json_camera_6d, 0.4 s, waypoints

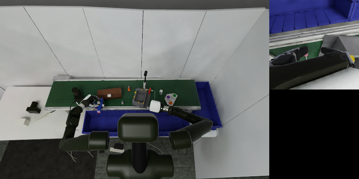R 158 158 1297, -8 8 99, -99 -14 -7, 28, tips -5 123 171, -8 170 177, -15 118 112, -34 121 109, -54 124 107. L -299 118 1264, 83 35 43, 2 -80 60, 22, tips 5 131 166, 8 174 170, 20 125 109, 38 127 108, 58 129 106. Camera 1270, -2 -51 -86
{"right": {"position": [0.158, 0.158, 1.297], "rotation": [-0.130, 0.987, -0.095, -0.988, -0.136, -0.066], "gripper": 0.028, "thumb": [-0.005, 0.123, 0.171], "index": [-0.008, 0.170, 0.177], "middle": [-0.015, 0.118, 0.112], "ring": [-0.034, 0.121, 0.109], "little": [-0.054, 0.124, 0.107]}, "left": {"position": [-0.299, 0.118, 1.264], "rotation": [-0.550, 0.494, 0.673, 0.024, -0.797, 0.604], "gripper": 0.022, "thumb": [0.005, 0.131, 0.166], "index": [0.008, 0.174, 0.170], "middle": [0.020, 0.125, 0.109], "ring": [0.038, 0.127, 0.108], "little": [0.058, 0.129, 0.106]}}

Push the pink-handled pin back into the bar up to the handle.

{"right": {"position": [0.158, 0.159, 1.297], "rotation": [-0.133, 0.986, -0.099, -0.988, -0.141, -0.068], "gripper": 0.034, "thumb": [-0.005, 0.124, 0.171], "index": [-0.008, 0.169, 0.176], "middle": [-0.015, 0.118, 0.112], "ring": [-0.034, 0.121, 0.109], "little": [-0.054, 0.124, 0.107]}, "left": {"position": [-0.311, 0.116, 1.269], "rotation": [-0.617, 0.469, 0.633, 0.004, -0.802, 0.598], "gripper": 0.000, "thumb": [0.005, 0.130, 0.167], "index": [0.008, 0.173, 0.170], "middle": [0.020, 0.125, 0.109], "ring": [0.038, 0.127, 0.108], "little": [0.058, 0.129, 0.106]}}
